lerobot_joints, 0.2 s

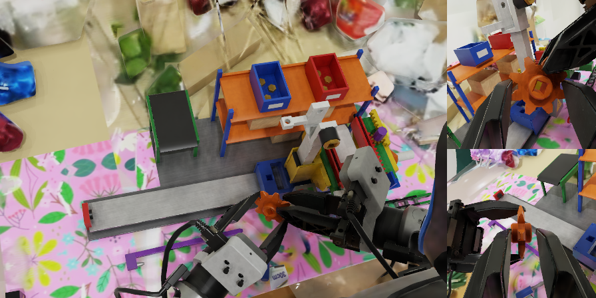R joints 3 -35 32 -41 42 24 -2, 190 2 140, 57 74 -35, 65 -67 -35, 21. L joints 7 35 -26 -1 -6 -40 -18, 193 25 127, 56 -83 5, -79 -55 -26, 42. Camera 20 194 715, 40 -21 -89, -28 -95 10
{"right_j1.pos": 3.2, "right_j2.pos": -34.9, "right_j3.pos": 32.2, "right_j4.pos": -40.6, "right_j5.pos": 41.9, "right_j6.pos": 24.4, "right_j7.pos": -2.3, "right_grip.pos": 25, "left_j1.pos": 7.3, "left_j2.pos": 35.2, "left_j3.pos": -25.9, "left_j4.pos": -1.3, "left_j5.pos": -5.7, "left_j6.pos": -40.1, "left_j7.pos": -18.1, "left_grip.pos": 51}

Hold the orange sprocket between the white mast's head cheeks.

{"right_j1.pos": 3.8, "right_j2.pos": -34.7, "right_j3.pos": 32.5, "right_j4.pos": -40.8, "right_j5.pos": 42.3, "right_j6.pos": 24.3, "right_j7.pos": -2.3, "right_grip.pos": 27, "left_j1.pos": 7.3, "left_j2.pos": 35.2, "left_j3.pos": -25.9, "left_j4.pos": -1.3, "left_j5.pos": -5.7, "left_j6.pos": -40.1, "left_j7.pos": -18.1, "left_grip.pos": 28}
